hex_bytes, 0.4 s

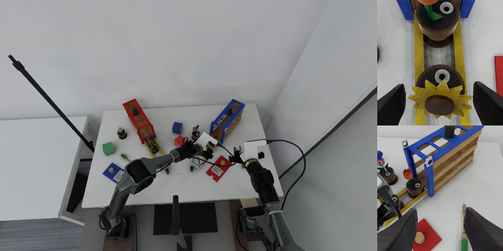R 217 805 412, -10 56 82, 99 0 12, 45. L 68 978 500, 36 83 43, 78 -1 -63, 65. Camera 1032, -2 83 56, 100 2 0

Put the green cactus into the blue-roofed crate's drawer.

8008008008008008007F571371A4A473386A6D8448
